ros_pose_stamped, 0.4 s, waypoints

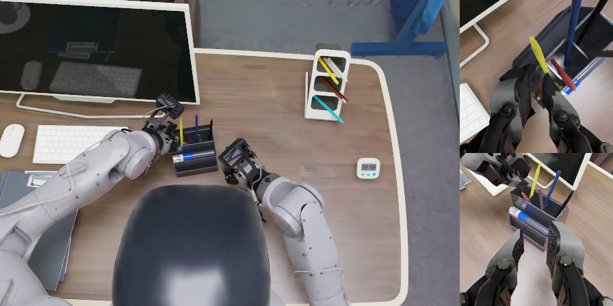R 432 -23 260, 63 68 -37, 73 -68 0, 25. L 519 121 182, 54 -30 -78, -55 -84 -6, 7. Camera 52 -50 1263, 36 1 -93, 3 -100 0
right_pose: {position: {x: 0.4322, y: -0.0230, z: 0.2598}, orientation: {x: -0.759, y: -0.332, z: -0.512, w: 0.225}}
right_gripper: {position: 0.0247}
left_pose: {position: {x: 0.5194, y: 0.1214, z: 0.1822}, orientation: {x: 0.902, y: -0.278, z: 0.322, w: 0.068}}
left_gripper: {position: 0.0066}

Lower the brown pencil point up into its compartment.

right_pose: {position: {x: 0.4317, y: -0.0228, z: 0.2604}, orientation: {x: -0.759, y: -0.334, z: -0.512, w: 0.224}}
right_gripper: {position: 0.0253}
left_pose: {position: {x: 0.5194, y: 0.1214, z: 0.1782}, orientation: {x: 0.902, y: -0.276, z: 0.323, w: 0.077}}
left_gripper: {position: 0.0197}
